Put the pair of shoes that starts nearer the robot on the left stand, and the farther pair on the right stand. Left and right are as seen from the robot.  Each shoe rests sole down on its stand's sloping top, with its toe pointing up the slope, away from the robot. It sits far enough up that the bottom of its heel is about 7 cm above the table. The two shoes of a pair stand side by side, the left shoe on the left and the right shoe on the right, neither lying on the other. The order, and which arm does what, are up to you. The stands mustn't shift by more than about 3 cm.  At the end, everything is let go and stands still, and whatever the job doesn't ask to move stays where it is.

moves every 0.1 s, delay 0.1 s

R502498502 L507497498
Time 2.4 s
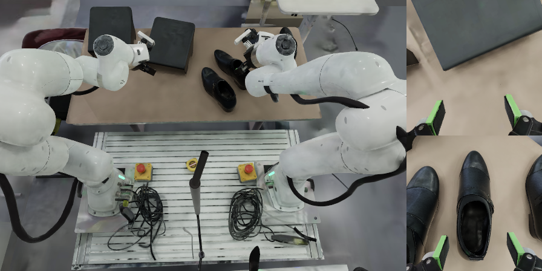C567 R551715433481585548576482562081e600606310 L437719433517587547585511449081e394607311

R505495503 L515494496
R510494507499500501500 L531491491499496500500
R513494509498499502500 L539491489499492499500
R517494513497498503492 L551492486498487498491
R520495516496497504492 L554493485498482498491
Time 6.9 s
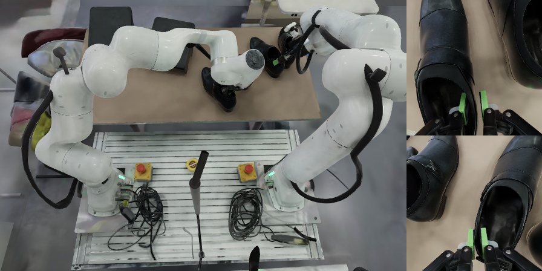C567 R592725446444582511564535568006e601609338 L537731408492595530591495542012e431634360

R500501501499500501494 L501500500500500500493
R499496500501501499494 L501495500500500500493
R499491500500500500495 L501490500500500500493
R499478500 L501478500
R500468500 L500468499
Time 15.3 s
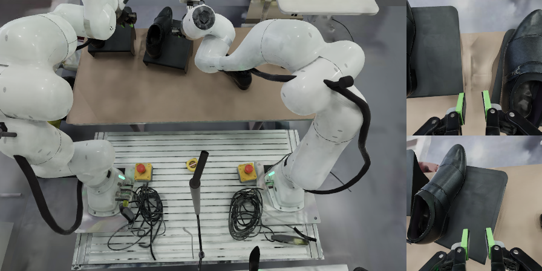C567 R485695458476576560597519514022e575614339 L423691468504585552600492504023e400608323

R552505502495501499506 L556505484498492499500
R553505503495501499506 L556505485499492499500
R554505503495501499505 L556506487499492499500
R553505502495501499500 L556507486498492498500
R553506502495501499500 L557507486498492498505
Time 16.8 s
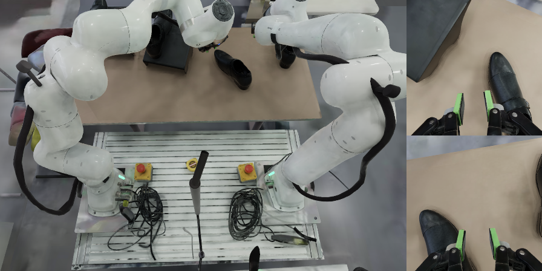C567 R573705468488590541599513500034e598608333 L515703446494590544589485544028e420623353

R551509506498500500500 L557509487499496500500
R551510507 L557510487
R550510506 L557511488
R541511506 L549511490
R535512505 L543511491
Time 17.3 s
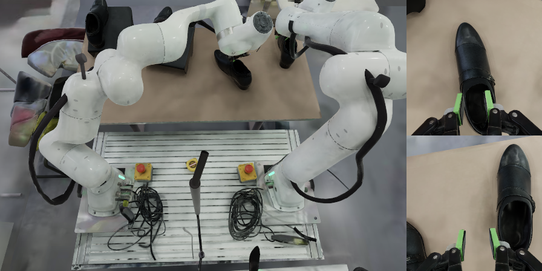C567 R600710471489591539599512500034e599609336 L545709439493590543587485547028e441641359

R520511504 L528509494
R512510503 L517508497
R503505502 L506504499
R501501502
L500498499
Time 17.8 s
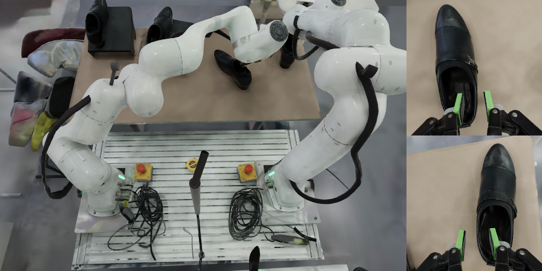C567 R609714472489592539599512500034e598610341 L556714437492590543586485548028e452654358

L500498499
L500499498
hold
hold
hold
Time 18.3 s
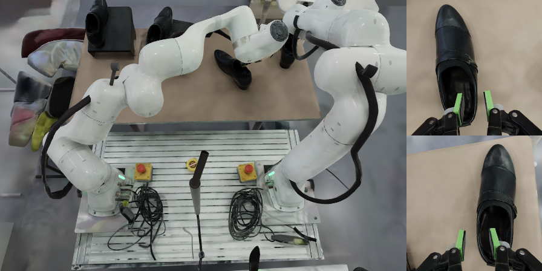C567 R609714472489591539599512500034e598610341 L556714437492590543587485548028e452654358

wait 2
R499509499496500500500 L500508502
R499519498493499500500 L501516504
R499527501494499500500 L503523505
R497528503497500500500 L503524505
R497523501 L503519505
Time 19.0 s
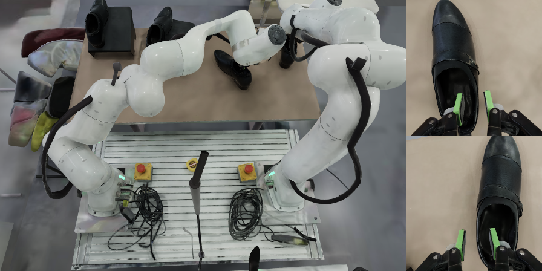C567 R608722472488594532599513500034e595612346 L556721438492590542587486548028e453655358

R498519501 L503515504
R499514501 L503511503
R500511501 L502509503
R500506501500500500466 L502505502503501496472
R500503501500500500466 L503503502505501492472
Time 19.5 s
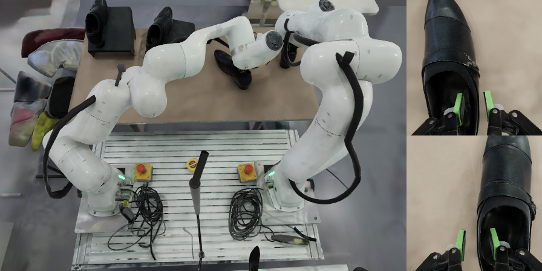C567 R607730472488594531599513500032e593615351 L557727440493590543587484547027e453657360

R501502501500500500469 L500501500506500489475
R500502501500500500479 L498500501506500488484
R501501501500500499488 L500501499504501493493
R500501501500500499491 L500501499501501498494
R500496501500500499491 L501496500500499501494
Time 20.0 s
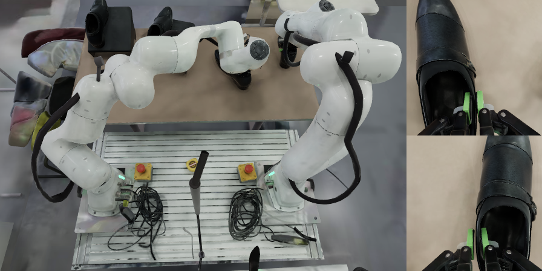C567 R607731472488594531599513500008e593615351 L557727440507586550583467545006e445647361

R500491501500500500491 L501491500500500501495
R500478500 L502478500
R501467499 L502468500
R501459498 L500460500
R501459499 L501459499
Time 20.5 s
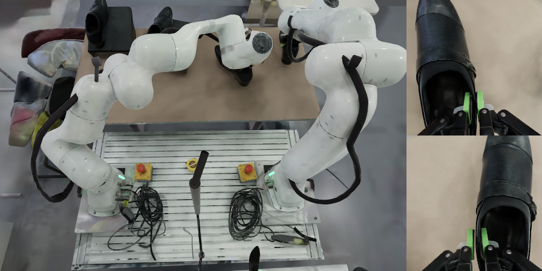C567 R607722472487594531599513500008e595613347 L557718440506586550583468545006e444645359

R500466499 L501466499
R500473499 L501474500
R501487499 L501488500
R501495500 L502495500
L502499499
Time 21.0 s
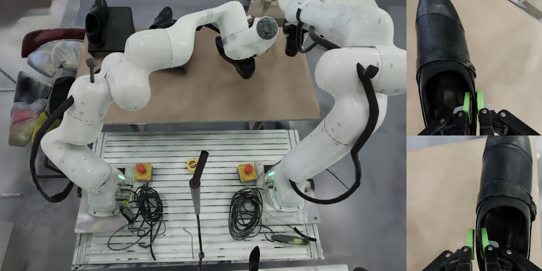C567 R607709472487594531599513500008e598610340 L557705440506586550584468545006e444642357

L502498500
R501498501 L501498500
L501498500
hold
hold
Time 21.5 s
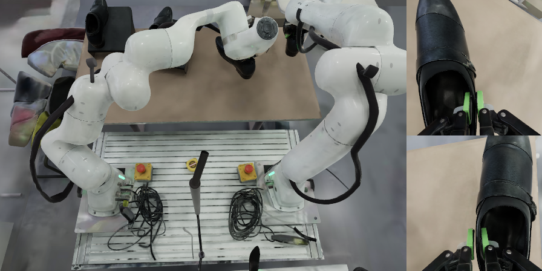C567 R607709472488594531599513500008e598610340 L557705440506586550584468545006e444642357

hold
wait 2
R493497499 L496492502
R487495499 L492485503
R473494498 L476476508
R466496497 L463474510500501500495
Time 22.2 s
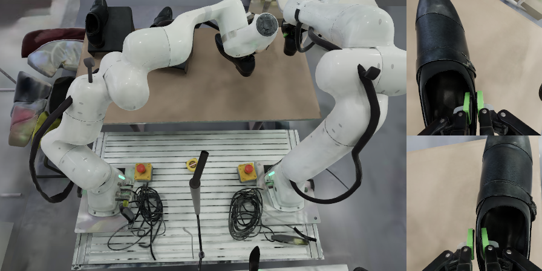C567 R603707472488594531599513500008e598610339 L555701442506586550584468545006e441639356

R455496496501501499491 L449475515501503500495
R451496497503501499491 L445477516502505500495
R447496496503501499491 L442480516502506500495
R449497496503501499491 L443481516502506500495
R449496497503502499491 L442482516503507500495
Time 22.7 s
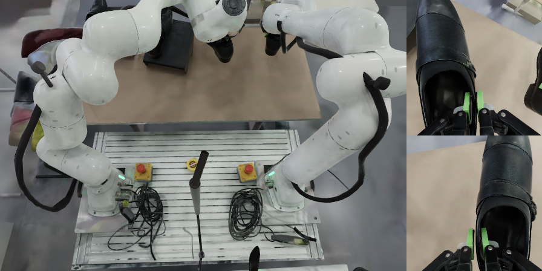C567 R578705470489593534599512500008e596609336 L528687450509584553587468537006e423622350

R448497497504502500491 L443483516503507500495
R448497497504501499491 L442484517503507499495
R449498497504501499491 L442485518503508500495
R449498498504502499491 L441486518504508500495
R449498499504502499491 L441486517503508500495
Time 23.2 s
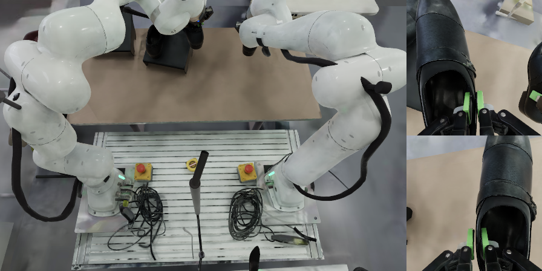C567 R549703467490591541599511498008e592609335 L497678460515581557592467523006e409612336

R448498499504502498491 L442487517504508500495
R448498499504502499491 L441488518504508499495
R448498500504502499491 L441492518504507499495
R449499500504502499491 L440493518503507500495
R448499499503502498491 L440495518503507500495
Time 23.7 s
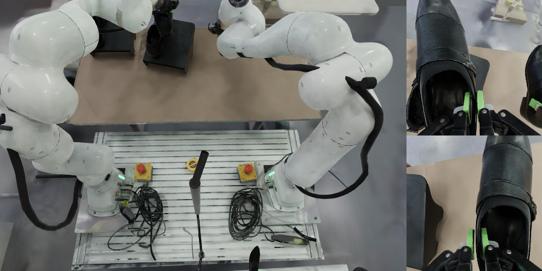C567 R521701465492587548599511496008e584611338 L466672469522578559594468507006e402609326

R448499498503501498491 L440496518504507499495
R448499500503501499491 L439502518504506499495
R448500500503501499491 L441506517503506499495
R448502500 L443514517503505499495
R447501499501501499491 L445520518503504499495
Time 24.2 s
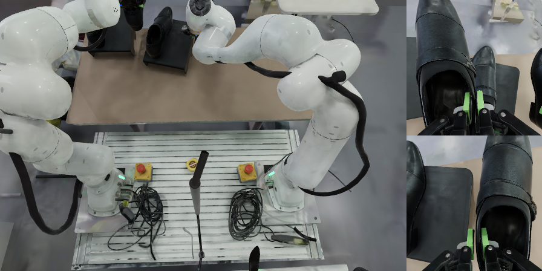C567 R492701462494585553599510495008e571617343 L434673478528575560595469494006e398608326

R450503500 L451533516
R451505500 L455539514
R460508501 L467544509
R468509500 L476545506
R484512501 L488535502
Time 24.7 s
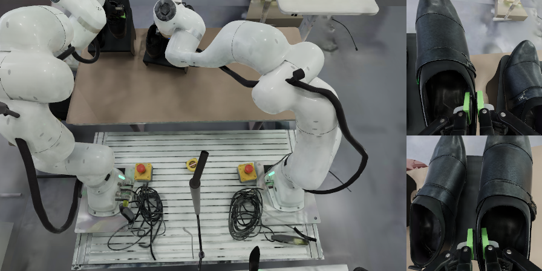C567 R467703461495584554599509495008e557626348 L412693484531574560595469490006e396610335

R493514501 L491525502
R499514501 L494514501
R499512501 L494512500
R500509501 L495509500
R500507502 L495506500
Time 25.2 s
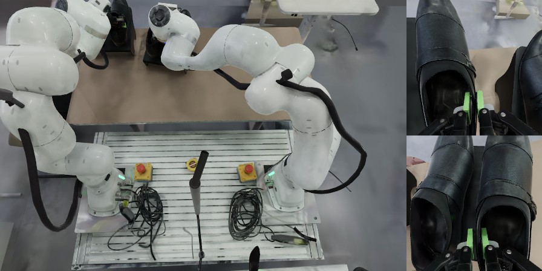C567 R464709461495584553599509494008e554629349 L409705484531573560594469490006e397612341

R500504502 L495503500
R500503501 L495501500
R500503501500500500514 L495501500500498503517
R501503501500500500514 L495501500500498505517
R501503501500500500514 L495502500501497506516
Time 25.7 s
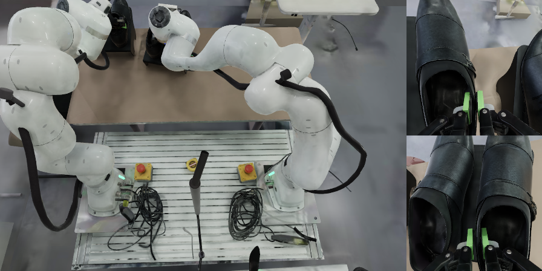C567 R464709461495584554599509494013e553630350 L409705484529574561595471490011e397613342

R501504500499500500505 L496504498500497506507
R500503500 L495503498500497504500
R500502500 L496502498
L495502498
L496502498
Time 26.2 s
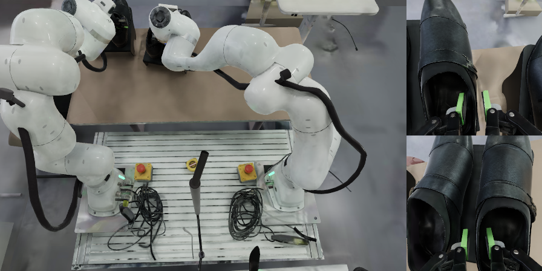C567 R464710461495584553599509494022e553630350 L409706485523575562597478491023e398613342

L496502498
L496502498
L497501498
L498501498
hold
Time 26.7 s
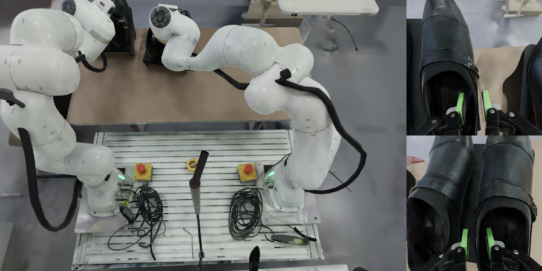C567 R464710461495585553599509494022e554630350 L408706484523575562597477492023e397612341

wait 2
R500494498 L498496497
R501489497 L497490495
R503477493 L494478491
R504469490 L493470489
R506461485500501499515 L487465482499501500523
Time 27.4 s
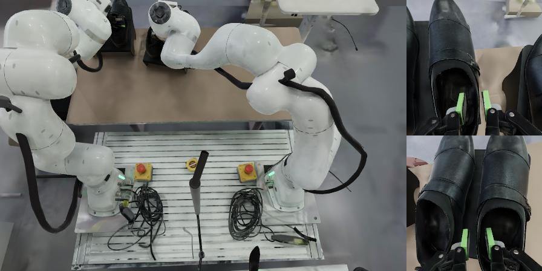C567 R464703460495584553599510495022e556627348 L406700482522575562597477493023e396611336

R509459482500501499515 L483465477499500500523
R514465478500500499540 L479470474500500500540
R519473476500500500540 L480477475500500500540
R515487483500500500540 L487489484500500500539
R509495491500500500537 L493494493500501501531
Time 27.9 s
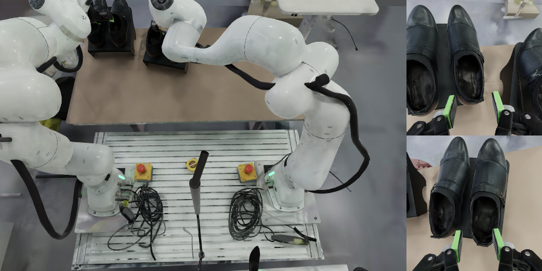C567 R470685450495585553599510495048e564619341 L397685470523575562597476493055e393607320

R504500496501501499528 L498498497500501501522
R504498495501501499519 L496496497500500500514
R505495494500500500510 L495494496500500500505
R506496496 L497496497
R504499498 L499498499
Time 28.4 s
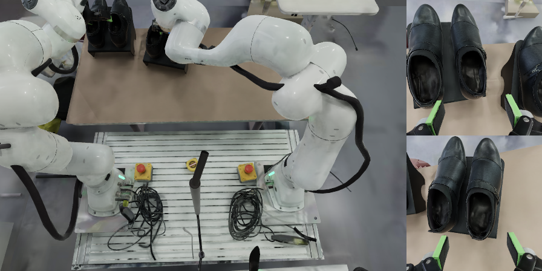C567 R472684448495585553599509494081e567617339 L395684467523575562597476492081e393607316

R501501499
L500498501
L500498501
L500498501
L500498501
hold
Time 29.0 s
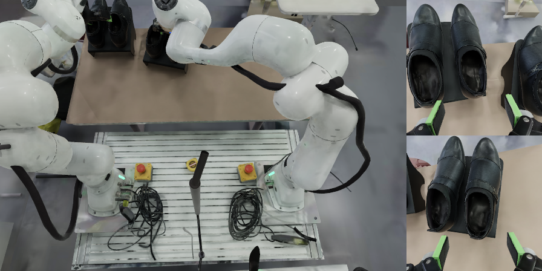C567 R472684448495585553599509495081e567616339 L395684467523575562597477492081e393607316

hold
hold
hold
hold
hold
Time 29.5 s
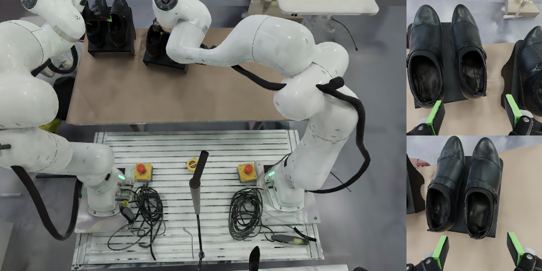C567 R472684447495585553599509494081e567616338 L395684467523575562597477492081e393607316

hold
hold
hold
hold
hold
